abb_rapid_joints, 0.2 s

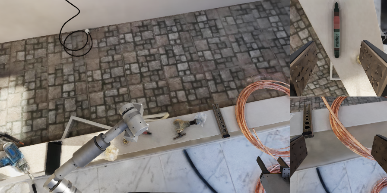R joints 60 -105 -68 -133 31 54 -11, 370 -441 150, 78 0 -62, 1 -100 1, 78. L joints 31 104 -67 -69 -37 106 45, 507 119 96, -2 -7 -100, -98 17 1, 49. Camera 340 64 972, 35 2 -93, 2 -100 -2
T_ROB_R: MoveAbsJ [60.2,-105.0,-68.3,-133.2,31.0,54.1,-10.7], vmax, fine, tool0;
T_ROB_R: g_MoveTo 78.0;
T_ROB_L: MoveAbsJ [30.8,104.3,-66.8,-68.9,-36.9,105.6,44.8], vmax, fine, tool0;
T_ROB_L: g_MoveTo 49.4;

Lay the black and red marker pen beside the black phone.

T_ROB_R: MoveAbsJ [59.9,-104.9,-68.3,-133.0,31.2,53.8,-10.8], vmax, fine, tool0;
T_ROB_L: MoveAbsJ [32.1,104.2,-66.2,-69.7,-36.2,103.9,45.4], vmax, fine, tool0;
T_ROB_L: g_MoveTo 47.3;
